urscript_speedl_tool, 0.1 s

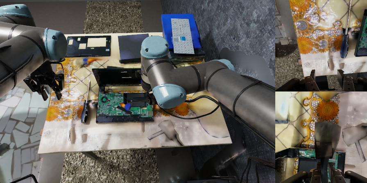R 66 647 326, 4 100 -1, 11 -1 -99, 19. L -321 596 303, 8 89 -44, 100 -7 3, 50. Camera 753, 2 87 49, 100 -2 0

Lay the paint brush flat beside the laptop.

speedl(in_tool([0.048, -0.005, 0.047, 0.07, 0.03, -0.86]), a=5) # right
rq_move(255) # right
speedl(in_tool([0.000, 0.000, 0.000, 0.00, 0.00, 0.00]), a=5) # left
rq_move(110) # left
